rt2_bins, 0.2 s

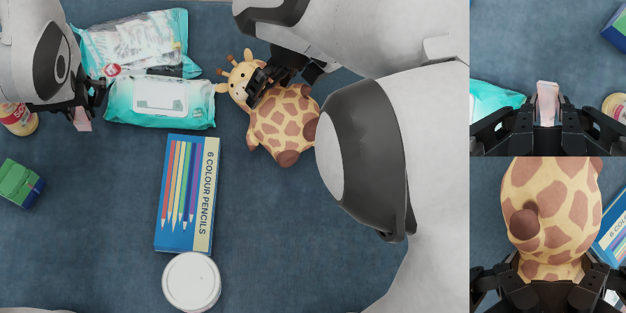R 453 -104 84, -27 30 -91, -62 67 41, 76. L 421 240 64, -17 -3 -99, -17 99 0, 23. Camera 21 -49 1027, 31 0 -95, 1 -100 0

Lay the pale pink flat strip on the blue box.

0 101 96 129 128 128 128 148 117 104 139 127 128 158 254
